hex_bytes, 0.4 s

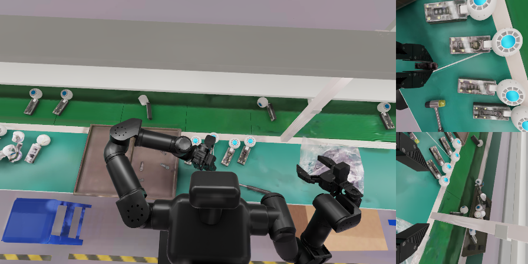R 498 1006 284, -31 59 74, 93 2 38, 108. L 73 1209 289, 16 98 -7, 90 -17 -41, 17. Camera 1276, 1 92 39, 100 -1 0

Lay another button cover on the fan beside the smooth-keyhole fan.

8008008008008008000008C58F28267D67F782BF4F
